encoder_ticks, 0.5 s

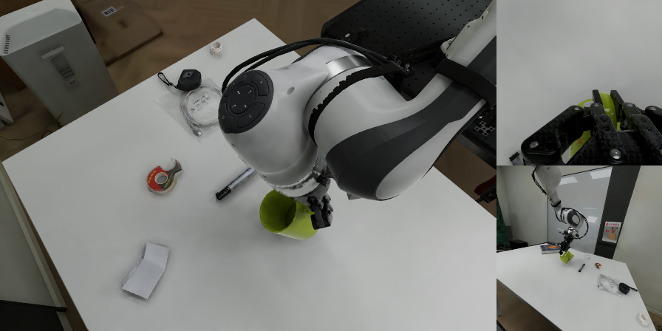R joints 9 38 -16 -100 25 113 17, 565 9 119, -33 27 -90, 58 81 3, 18. Camera 811 75 691, -30 -34 -89, -75 66 0
2149,2478,1870,910,2327,3329,2241,18

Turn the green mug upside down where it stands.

2011,2634,1907,1167,2461,3052,2377,0
